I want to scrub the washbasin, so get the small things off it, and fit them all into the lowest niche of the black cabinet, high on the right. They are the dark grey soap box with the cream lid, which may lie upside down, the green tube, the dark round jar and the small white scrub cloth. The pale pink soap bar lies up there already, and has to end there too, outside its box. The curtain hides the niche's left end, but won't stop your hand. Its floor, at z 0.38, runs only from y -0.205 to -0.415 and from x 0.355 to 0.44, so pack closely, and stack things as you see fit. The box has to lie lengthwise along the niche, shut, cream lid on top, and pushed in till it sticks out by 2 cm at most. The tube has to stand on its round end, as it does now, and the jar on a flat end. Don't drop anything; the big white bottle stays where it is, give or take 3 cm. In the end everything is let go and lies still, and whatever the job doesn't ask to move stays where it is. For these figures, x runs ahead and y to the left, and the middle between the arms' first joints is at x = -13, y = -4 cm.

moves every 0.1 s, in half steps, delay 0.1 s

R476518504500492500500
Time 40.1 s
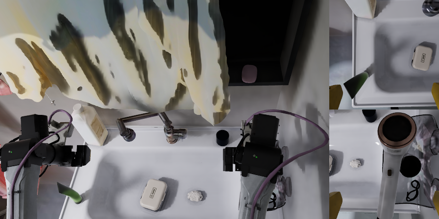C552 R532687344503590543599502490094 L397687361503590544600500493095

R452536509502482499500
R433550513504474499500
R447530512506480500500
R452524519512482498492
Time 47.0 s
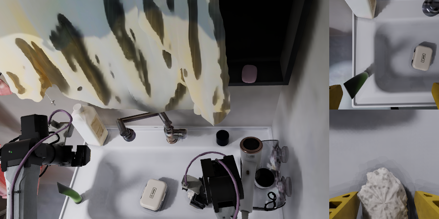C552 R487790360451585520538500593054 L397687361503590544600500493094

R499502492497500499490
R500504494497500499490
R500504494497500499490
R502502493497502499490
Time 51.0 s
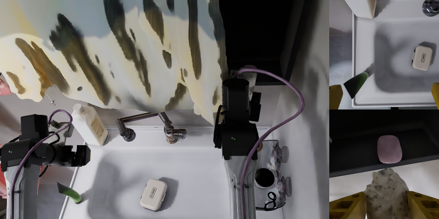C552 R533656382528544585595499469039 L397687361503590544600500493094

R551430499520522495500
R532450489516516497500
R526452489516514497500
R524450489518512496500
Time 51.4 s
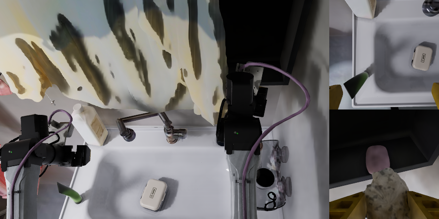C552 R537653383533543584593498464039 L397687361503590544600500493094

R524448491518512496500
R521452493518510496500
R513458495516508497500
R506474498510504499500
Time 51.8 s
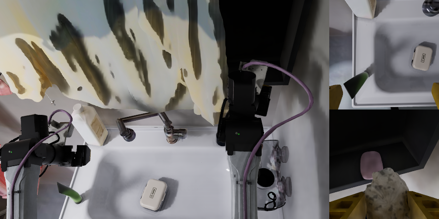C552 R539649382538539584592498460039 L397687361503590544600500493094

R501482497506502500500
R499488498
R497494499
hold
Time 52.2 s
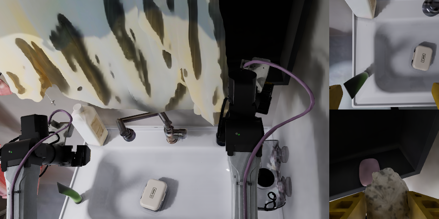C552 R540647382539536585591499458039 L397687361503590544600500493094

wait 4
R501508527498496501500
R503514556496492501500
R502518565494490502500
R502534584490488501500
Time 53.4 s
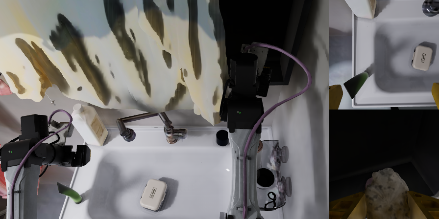C552 R542647397535536586592501462039 L397687361503590544600500493094

R498542547485488501500
R498544541485490501500
R498548537485490501500
R497544529485492501500
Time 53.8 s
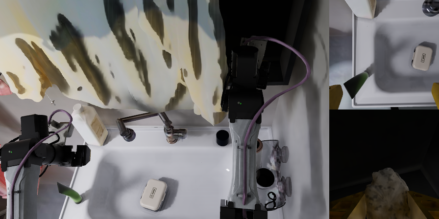C552 R542648404532537587594501465039 L397687361503590544600500493094

R499544522487494500500
R499546515487494500500
R499552515487494500500
R499552515489494500500
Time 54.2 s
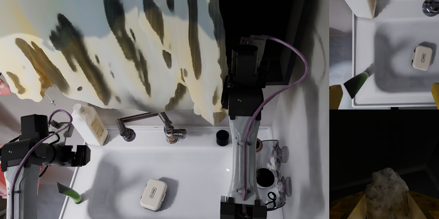C552 R542651406531539587594501466039 L397687361503590544600500493094

R498538513494494500500
R498520507497494499514
R496510501497494499512
R496510501496496499507
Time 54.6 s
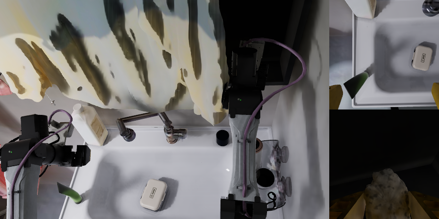C552 R542656408531541586594500466047 L397687361503590544600500493094

R497508499
R497508499
R496508499
R497508499
R497508499
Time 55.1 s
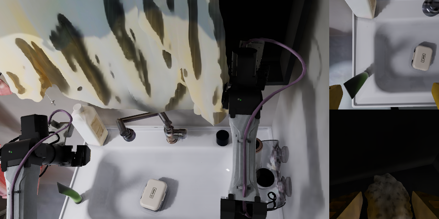C552 R542656408530541586594500467051 L397687361503590544600500493094

R499508498
R499508498
R501506497
R501508497
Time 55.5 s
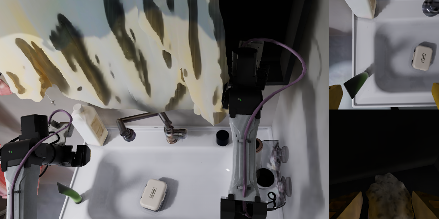C552 R542656408529542586595500468051 L397687361503590544600500493094

R502506499
hold
hold
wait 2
R500508500500498500511
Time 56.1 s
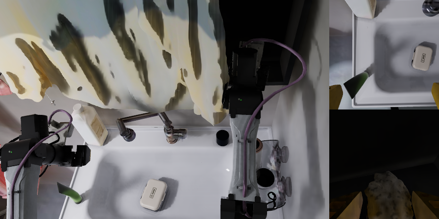C552 R542657407529542586595499468051 L397687361503590544600500493094

R500514500500496500511
R498518501502496499506
R498506501506496500500
R496496501510494499500
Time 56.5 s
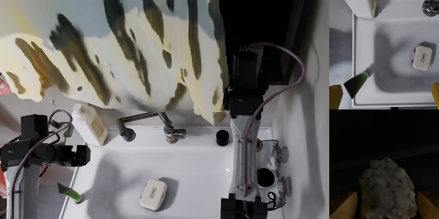C552 R542662407528546584595499469061 L397687361503590544600500493094

R496500501510494499500
R498500505508496499495
R498500505504496499495
R498500507502498499492
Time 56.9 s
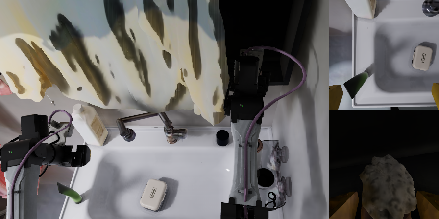C552 R541662406526543586596500471058 L397687361503590544600500493094

R500500506502498499492
R502500506502500499492
R500500506502500499492
R500500506502500499492
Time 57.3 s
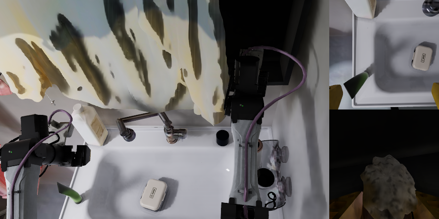C552 R541662406526543586596500471047 L397687361503590544600500493094

R500500506502500499493
R500500506502500499495
R499500504502500499495
R499500504502500499495
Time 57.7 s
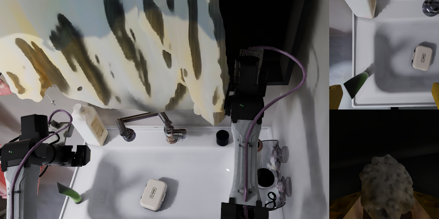C552 R541662406526543587596500471044 L397687361503590544600500493094

R522498503502508499506
R540498500500514500500
R542496500500516500500
R549496500500518500500
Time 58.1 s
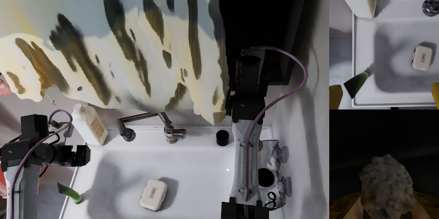C552 R544662407528542586595500470044 L397687361503590544600500493094

R544496497500518500500
R541494496500516500500
R537494495499516503500
R533494497499514503500
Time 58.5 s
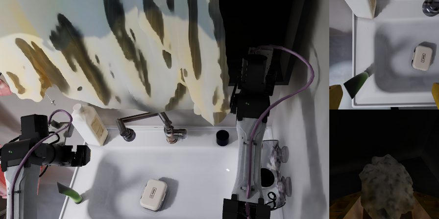C552 R549662407533542585593499464044 L397687361503590544600500493094

R528496496499514503500
R528498494499514503500
R528500494499514503500
R526498495499512503500
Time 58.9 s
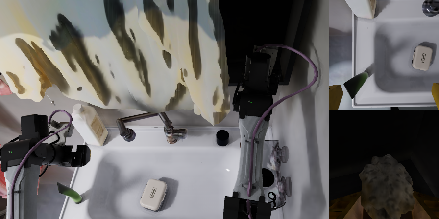C552 R552662407536542583592499460044 L397687361503590544600500493094

R520498495500510500514
R513496495500508500510
R511496494500508500505
R519496493500510500500
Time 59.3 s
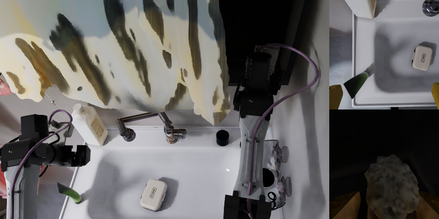C552 R553662407537542583591499459054 L397687361503590544600500493094

R516496492500508500500
R516496492500508500500
R515496495500508500500
R515498495500508500500
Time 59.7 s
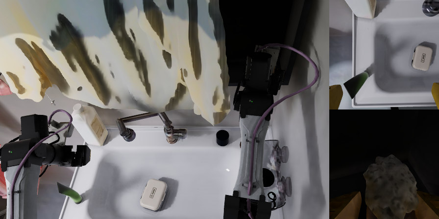C552 R553662407537542583591500459053 L397687361503590544600500493094

R515498495500506500500
R515498495499506498500
R515498495499506498500
R513498495499506498500
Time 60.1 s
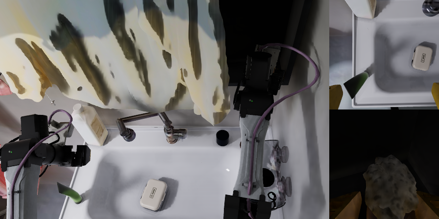C552 R553662407537543582591500459053 L397687361503590544600500493094

R513498495499506498500
R513498495
R513498495
R513498495
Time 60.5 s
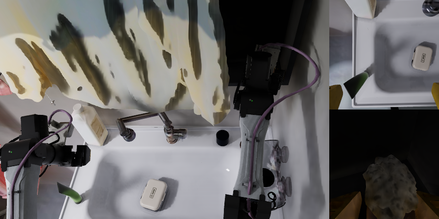C552 R553662407537543582591500459053 L397687361503590544600500493094

R511498496
R511498496
R511498496
R511498496
R511498496
R511498496
R500496483 L518524496500502500500
R489492470 L537548491500504500500
R478488457 L550566486498506501500
R467486437 L551562488
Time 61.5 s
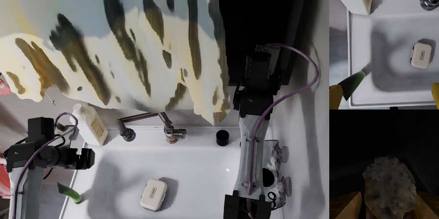C552 R553662406539543582590500457052 L400693360505591541599499489094

R455480427 L547558494507500502500
R439478424503494503500 L545560497509498501500
R412492442511480513508 L546560498508498499500
R398512458514472522508 L547560500508498499500
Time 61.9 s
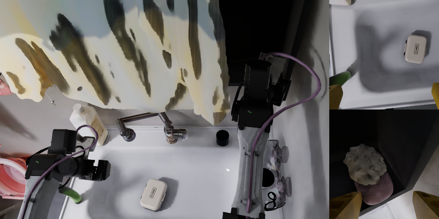C552 R556659393551541576584497446054 L410704356507592539599499484094

R385524475521468529500 L547560500508498499500
R381522489525464534505 L547562500508498499500
R380518498530460536505 L546562498508498499500
R384512501532458535500 L543560502508498499500
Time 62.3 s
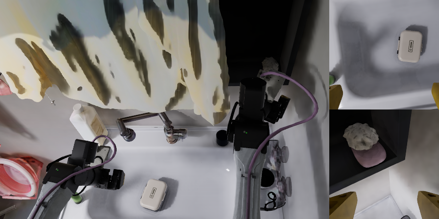C552 R551663384549540577583507444063 L419716353508592538598499480094

R379512501532456537506 L542560500508498499500
R377512501531456540506 L542562500508498499500
R377512501531454540500 L540560500508498499500
R377514499529454541500 L539564501508498499500
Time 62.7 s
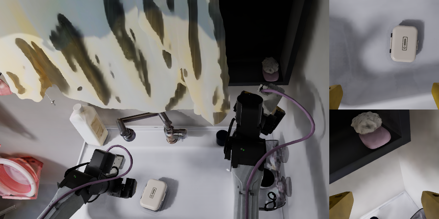C552 R545667380542536583582525448070 L426728351509592537597500476094

R373518496527452541500 L537570502506498500500
R376518497527452539500 L532568501504498501500
R373522494525452540507 L530572500504500499500
R372526492526452542507 L530572500506500498500
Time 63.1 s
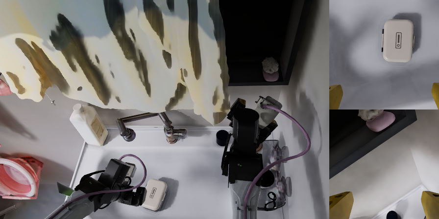C552 R539670377534531589579543455072 L432739348510593536596500474094

R375524494522452539500 L525566499506502498500
R374526492523450541500 L523570498506502498500
R371528491524450543500 L519572500508504497500
R373530490520450539500 L516566498506504500500
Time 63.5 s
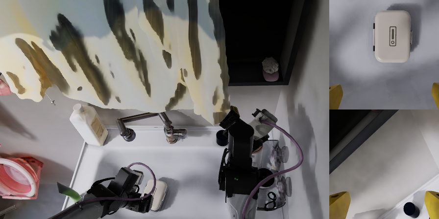C552 R533676374525527593572559464077 L436751346511593535596500470094

R368534487519448540505 L516570498506504500500
R368534486519448542505 L520570502508504497500
R374530485518450538500 L515562501508502497500
R371536482517448541500 L510558505508500497500
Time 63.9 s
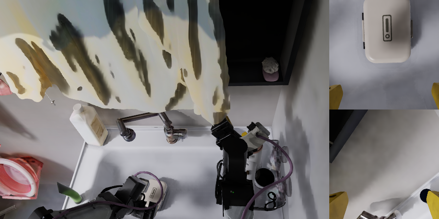C552 R525683371515523596563573473081 L438764343511594533594501467094

R365538480517448543500 L510552511509498495500
R374534479515450537500 L507542513509498497500
R371538478513448538500 L505524509508498497500
R370536476515448541500 L506504511508498497500
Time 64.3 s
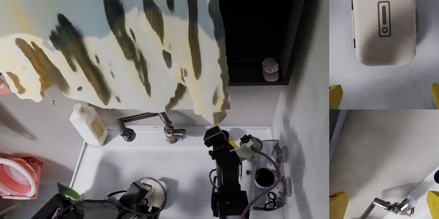C552 R516690370505519598551584482081 L438772343512594533594500466094

R377534476513450536500 L503498508506498498500
R374538473512448538500
R373538471512448540500 L496502499
R377536470511450536500 L495504498
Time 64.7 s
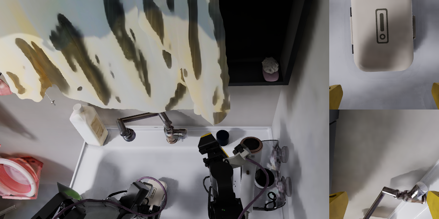C552 R508697368496514599537592489081 L440772345514592536594499466094

R376542468509448537500 L495504498
R380538468508448535500 L495504498
R384538467508450533500 L494504496
R398524469507454525500 L497504497
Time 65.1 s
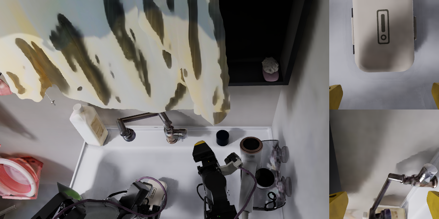C552 R500706367486510599521597493081 L439772345513592536594500467094

R401514467508454523500 L497502497
R407508465509456520500
R406518463506454517500
R408524463503456514500
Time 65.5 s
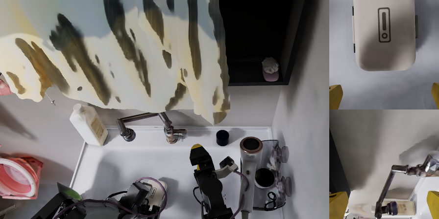C552 R495709366481505598510599496081 L439772344513592536594500467094

R413518465504456511500
R414516462504458511500
R416516462503458509500
R416518460503458508500
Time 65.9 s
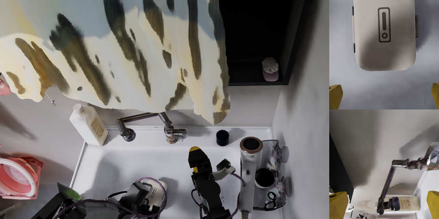C552 R493711366478503598504600498081 L439772344513592536594500467094

R418518461503458508500
R425516463501460504500
R430512463501460502500
R430508463502462499500
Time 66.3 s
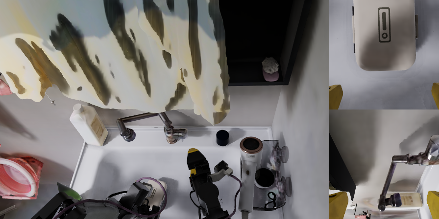C552 R491712365476502597500600498081 L439772344513592536594500467094

R430510463502462499500
R432512463501462497500
R432516463499462498500
R440514468499466496500
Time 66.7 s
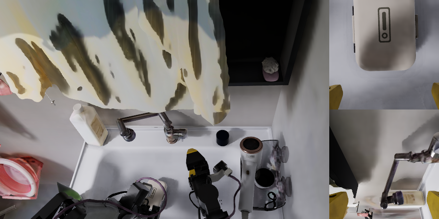C552 R489712364474500596499600500081 L439772344513592536594500467094

R453506476499472498500
R464500483501478497500
R474498488501482497500
R482498492502488499500
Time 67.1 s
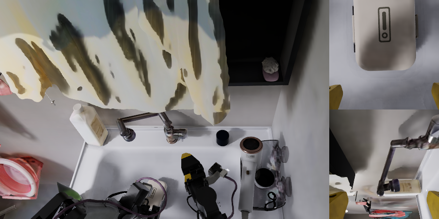C552 R484714362465502594500600498081 L439772344513592536594500467094

R490496495502492499500
R497498497
hold
hold
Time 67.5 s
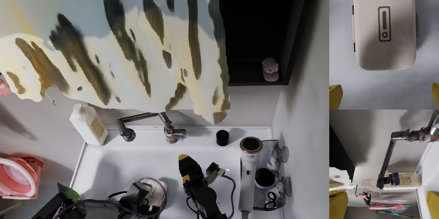C552 R482714361460501592500600499081 L439772344513592536594500467094

R503498501
R503498503
R503498503
R503500503
R503500503
hold
L503510509
L506522517
L511532524
L516532533
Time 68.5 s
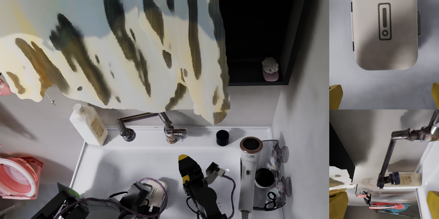C552 R482713361460501592500600499081 L439775344511593535594501467094

L520528538507502495500
L522528537506502494500
L522528537508502493500
L522528537506502494500
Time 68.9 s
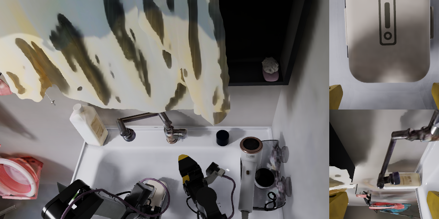C552 R482713361460501592500600499081 L439781346510594534594502467094

L524528538508502493500
L524530538508502493500
L520518533508502493491
L518506527506502494491
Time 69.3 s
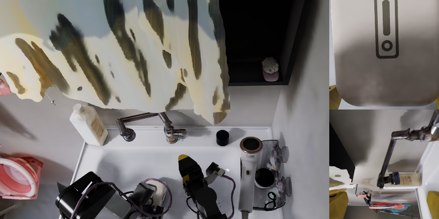C552 R482713361460501592500600499081 L440787348510594534594502467092

L518496526506502494482
L514496522506502494482
L511498519505502496482
L510498518505500496491
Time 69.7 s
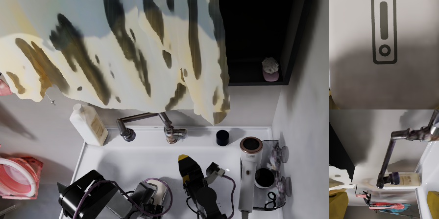C552 R482714361460501592500600499081 L441787350511593535594501466085

L510498516505500496491
L510466518503502497491
L508436516
L519396525502516499490
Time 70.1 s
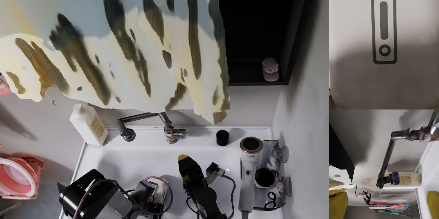C552 R482714361460501592500600499081 L442786352513592536594500466085

L530370532502530499490
L534366530497542503490
L530374519490548508490
L525382506485552512490
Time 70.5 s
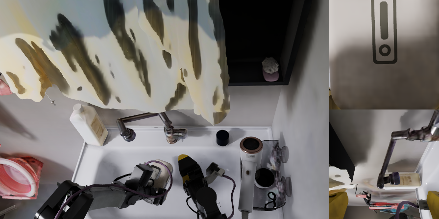C552 R482713361460501592500600499081 L449764362522589541589499455085

L525384499485554512490
L528380501487556511490
L531374504489558510490
L534372507488558508490
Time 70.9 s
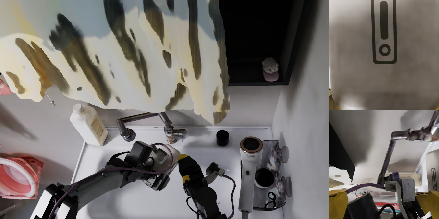C552 R482713361460501592500600499081 L456744369528590534576502435085

L534380507486560509490
L533394503482560510490
L532400499482560510490
L517438481482544509490
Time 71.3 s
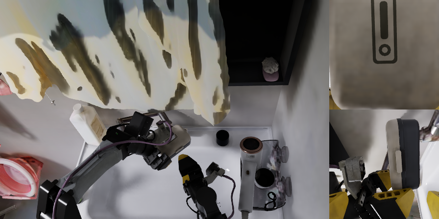C552 R482713361460501592500600499081 L464720378535589529555505417085

L502476465482530509490
L487510452479516507490
L491514463483510506490
L498506475488506502490
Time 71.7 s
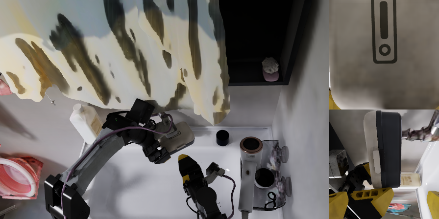C552 R482713361460501592500600499081 L466715378535591520543503410085

L500502481491504499490
L502500487493502498490
L504496492
L501496497
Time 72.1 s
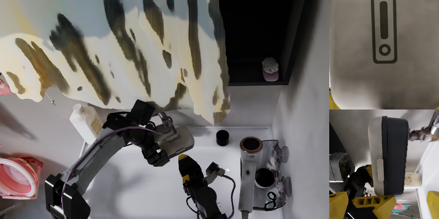C552 R482713361460501592500600499081 L465716375535592515541500409085

L503496501
hold
hold
hold
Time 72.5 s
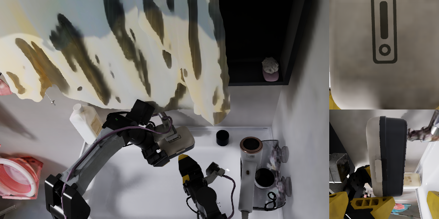C552 R482713361460501592500600499081 L465715375535592515541499409085

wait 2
R501502521
R501502540497500499500
R502500546
R494492538
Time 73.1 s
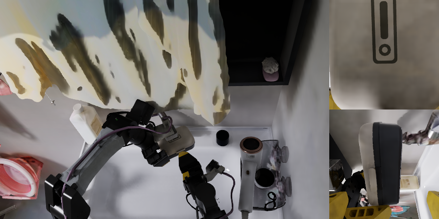C552 R482715365462503592501600497081 L466715375535592515541499409085

R489494527
R485496522
R488494513
R488492508
